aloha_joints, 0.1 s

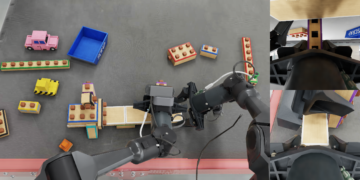R joints -9 106 -63 44 65 56, 324 -192 38, -2 63 -78, 100 3 0, 63. L joints -63 125 -94 74 53 -102, 371 -122 100, 88 -9 -46, 11 99 1, 31. Camera -6 -4 840, 46 -5 -88, -4 -100 3
[-1.095, 2.174, -1.642, 1.296, 0.932, -1.785, 0.37, -0.163, 1.846, -1.098, 0.762, 1.128, 0.979, 0.74]

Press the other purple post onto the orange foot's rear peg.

[-1.095, 2.192, -1.689, 1.210, 0.948, -1.730, 0.00, -0.164, 1.848, -1.107, 0.771, 1.101, 0.989, 0.27]
